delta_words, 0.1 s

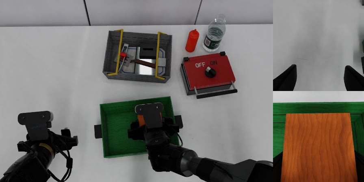R 42 855 297, -8 77 63, 99 0 12, 70. L -224 775 237, -6 79 61, 100 -1 10, 59. Camera 924, 0 90 43, 100 0 0

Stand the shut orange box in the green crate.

R right 0 open 14 L right 0 open 1
